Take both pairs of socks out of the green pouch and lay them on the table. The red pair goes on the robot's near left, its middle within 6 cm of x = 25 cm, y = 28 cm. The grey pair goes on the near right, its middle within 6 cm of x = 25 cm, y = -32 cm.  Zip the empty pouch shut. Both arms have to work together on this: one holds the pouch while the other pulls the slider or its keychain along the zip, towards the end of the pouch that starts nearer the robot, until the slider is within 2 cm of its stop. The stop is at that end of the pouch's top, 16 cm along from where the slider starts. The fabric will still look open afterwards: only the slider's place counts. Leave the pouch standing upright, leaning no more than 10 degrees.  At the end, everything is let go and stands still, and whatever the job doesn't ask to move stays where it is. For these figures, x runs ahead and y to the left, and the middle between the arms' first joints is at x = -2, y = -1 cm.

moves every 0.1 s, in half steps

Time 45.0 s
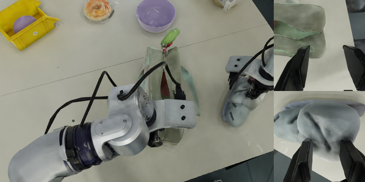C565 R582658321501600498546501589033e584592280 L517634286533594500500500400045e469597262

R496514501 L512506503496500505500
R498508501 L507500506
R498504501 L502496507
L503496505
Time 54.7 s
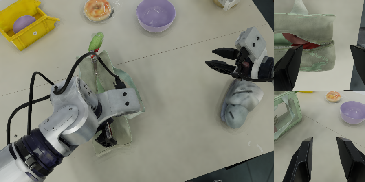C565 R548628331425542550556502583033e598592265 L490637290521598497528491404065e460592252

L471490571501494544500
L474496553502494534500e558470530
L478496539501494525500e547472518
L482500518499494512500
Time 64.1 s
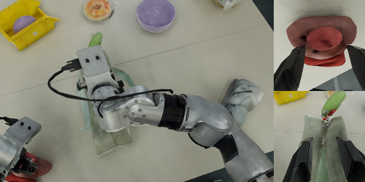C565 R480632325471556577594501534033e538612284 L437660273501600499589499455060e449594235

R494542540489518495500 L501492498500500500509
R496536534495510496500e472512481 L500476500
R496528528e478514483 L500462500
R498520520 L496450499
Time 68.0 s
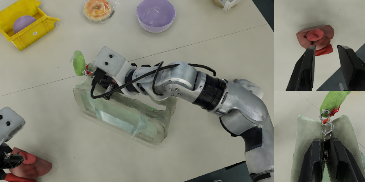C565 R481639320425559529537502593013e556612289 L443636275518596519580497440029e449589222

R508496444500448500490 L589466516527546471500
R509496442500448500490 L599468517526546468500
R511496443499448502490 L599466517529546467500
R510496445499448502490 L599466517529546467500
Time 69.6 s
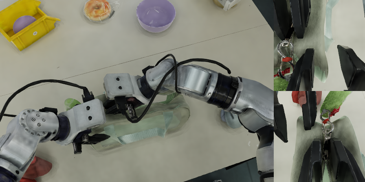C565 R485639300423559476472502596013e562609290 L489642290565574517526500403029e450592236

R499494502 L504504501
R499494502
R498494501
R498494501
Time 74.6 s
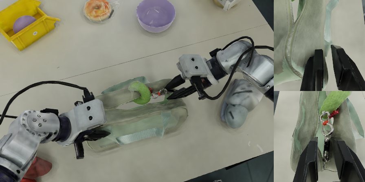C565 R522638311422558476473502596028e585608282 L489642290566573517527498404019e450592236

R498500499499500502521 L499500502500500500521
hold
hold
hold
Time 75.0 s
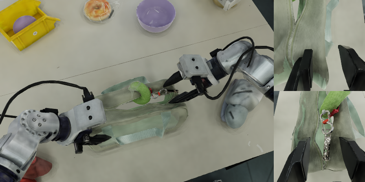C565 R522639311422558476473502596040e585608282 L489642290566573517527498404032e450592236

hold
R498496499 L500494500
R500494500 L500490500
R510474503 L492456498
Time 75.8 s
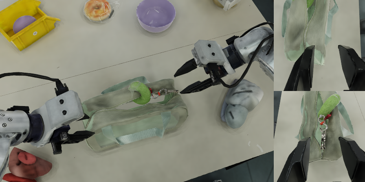C565 R529627313421558480477502597040e588603280 L480626287565571526537500407032e450589228

R553448518498520499500 L426456474499476498500
R540464514498516501500 L445472482498482499500
R528474510499512502500 L460480488498488499500
R515484505 L481492494
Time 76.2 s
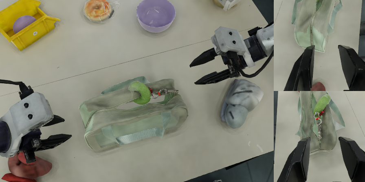C565 R535622315420558486485502599040e590600278 L471621284563571532546499411032e449590222

R508490502 L490496497
R504494501
R502496501
R502496501
R501496502
R502496501
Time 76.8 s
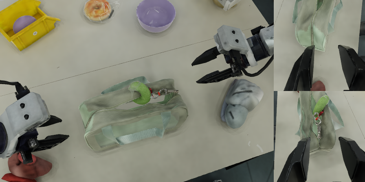C565 R536621316419558488486502599040e591600277 L470621284563571532547499412032e449590222

hold
hold
hold
hold
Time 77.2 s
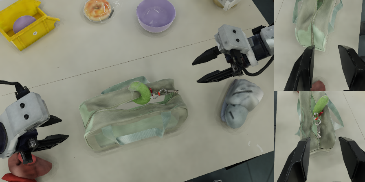C565 R536621316419558488486502599040e591600277 L470621284563571532547499412032e449590222

hold
hold
hold
hold
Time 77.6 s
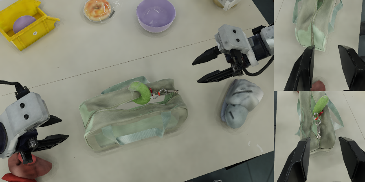C565 R536621316419558488486502599040e591600277 L470621284563571532547499412032e449590222

hold
hold
hold
hold
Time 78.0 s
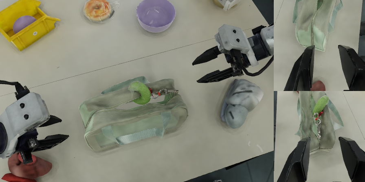C565 R536621316419558488486502599040e591600277 L470621284563571532547499412032e449590222

done
